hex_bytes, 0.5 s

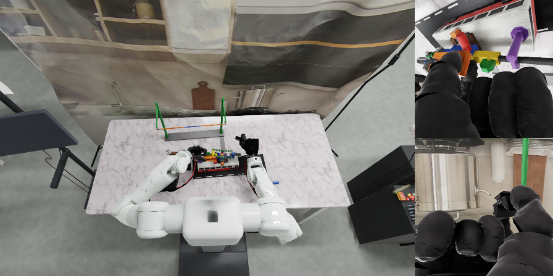R 180 1185 714, -64 47 61, -38 51 -78, 20, tips 5 -146 196, -5 -162 186, -12 -132 120, 20 -127 119, 24 -145 107. L -33 1167 577, 78 60 -17, -10 39 91, 8, tips -4 150 202, -2 159 188, -15 134 118, 3 130 110, 11 131 104. Camera 1382, -2 85 52, 100 2 0

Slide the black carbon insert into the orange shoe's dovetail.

49A8D769E86E6D3511FFF8008008008008008008008008008008008008008008005ED9527469688866E7FFF800800800800800800800800800800800800800800800
